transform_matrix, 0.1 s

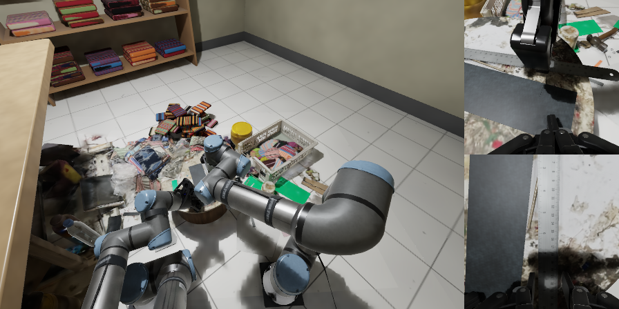R 389 -16 32, 0 0 -100, 43 -90 0, 37. L 322 62 27, 39 -51 -77, -80 -60 0, 0. Camera -118 -65 846, 66 -3 -75, -5 -100 0
right matrix: 0.903 0.430 0.001 0.389 0.430 -0.903 -0.004 -0.016 -0.001 0.004 -1.000 0.032; gripper: 0.037
left matrix: 0.461 -0.797 0.389 0.322 -0.613 -0.603 -0.510 0.062 0.641 -0.004 -0.767 0.027; gripper: 0.000

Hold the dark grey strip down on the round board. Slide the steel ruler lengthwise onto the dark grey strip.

right matrix: 0.902 0.431 0.000 0.388 0.431 -0.902 -0.004 -0.017 -0.001 0.003 -1.000 0.030
left matrix: 0.462 -0.797 0.389 0.322 -0.613 -0.603 -0.510 0.062 0.641 -0.003 -0.768 0.027
